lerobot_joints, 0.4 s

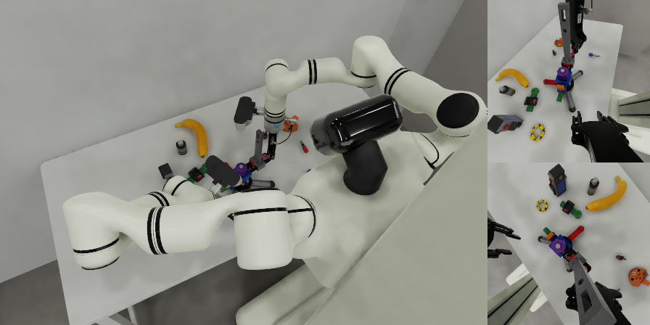R joints 83 102 -136 -62 -103 -85 -168, 334 -40 131, -3 -1 -100, 76 -64 -2, 10. L joints -32 -58 156 118 120 31 184, 230 162 117, 15 -40 -91, -94 -35 0, 44. Camera -176 348 1035, 48 -27 -83, -49 -87 0
{"right_j1.pos": 82.8, "right_j2.pos": 101.8, "right_j3.pos": -136.2, "right_j4.pos": -62.1, "right_j5.pos": -102.5, "right_j6.pos": -85.4, "right_j7.pos": -168.4, "right_grip.pos": 16, "left_j1.pos": -31.6, "left_j2.pos": -58.3, "left_j3.pos": 156.4, "left_j4.pos": 117.6, "left_j5.pos": 119.9, "left_j6.pos": 30.9, "left_j7.pos": 184.2, "left_grip.pos": 72}

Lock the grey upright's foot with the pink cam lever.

{"right_j1.pos": 82.2, "right_j2.pos": 102.1, "right_j3.pos": -135.4, "right_j4.pos": -63.2, "right_j5.pos": -103.2, "right_j6.pos": -85.8, "right_j7.pos": -154.9, "right_grip.pos": 0, "left_j1.pos": -31.6, "left_j2.pos": -58.3, "left_j3.pos": 156.4, "left_j4.pos": 117.6, "left_j5.pos": 119.9, "left_j6.pos": 30.9, "left_j7.pos": 184.2, "left_grip.pos": 71}
